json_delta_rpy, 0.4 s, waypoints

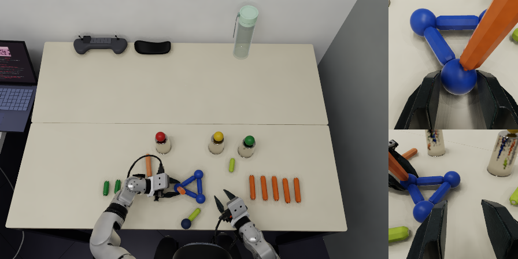R 239 -83 72, 83 49 -27, 51 -86 -1, 33. L 282 61 20, 3 -87 -48, -100 -3 -1, 34. Camera 39 2 1020, 42 -1 -91, -4 -100 -1

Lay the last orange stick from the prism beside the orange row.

{"right": {"position": {"x": -8.2, "y": 94.2, "z": 5.4}, "rotation": {"roll": 1.0, "pitch": -23.4, "yaw": 22.6}}, "left": {"grip": 0.00}}
